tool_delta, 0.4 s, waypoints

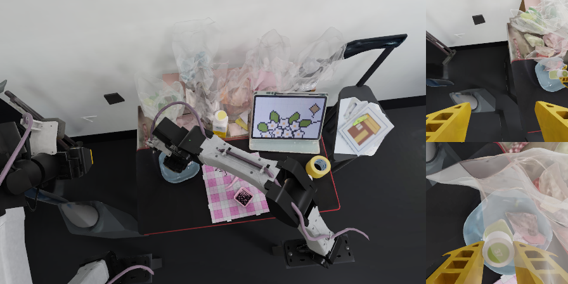R -134 787 274, -36 92 14, 44 4 90, 28. L -357 588 214, 2 83 55, 100 -4 2, 68. Camera 882, -1 92 39, 100 1 0

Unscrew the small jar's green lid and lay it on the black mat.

R458519437500505563489 L466593540455526527499
